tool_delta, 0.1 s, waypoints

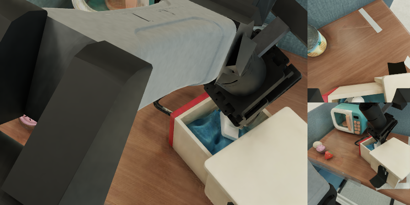R 121 534 337, 49 83 27, 50 -1 -87, 33. Camera 609, 0 83 55, 100 0 0

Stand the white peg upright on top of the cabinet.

R498500503501499498487
